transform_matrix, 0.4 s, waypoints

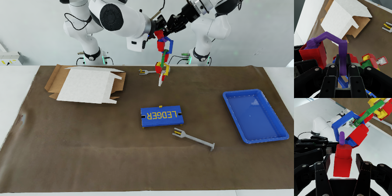R 356 30 417, -67 47 -57, 7 -72 -69, 56. L 334 66 394, 7 -71 -70, -52 57 -63, 14. Camera 1041 -46 876, -58 3 -82, 2 100 2
right matrix: 0.740 0.073 -0.668 0.356 0.501 -0.724 0.475 0.030 -0.449 -0.686 -0.573 0.417; gripper: 0.056
left matrix: -0.849 -0.523 0.073 0.334 -0.413 0.571 -0.710 0.066 0.330 -0.633 -0.701 0.394; gripper: 0.014

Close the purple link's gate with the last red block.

right matrix: 0.742 0.070 -0.667 0.399 0.497 -0.725 0.477 0.001 -0.450 -0.685 -0.573 0.454
left matrix: -0.848 -0.527 0.065 0.329 -0.411 0.574 -0.708 0.067 0.336 -0.627 -0.703 0.393; gripper: 0.000
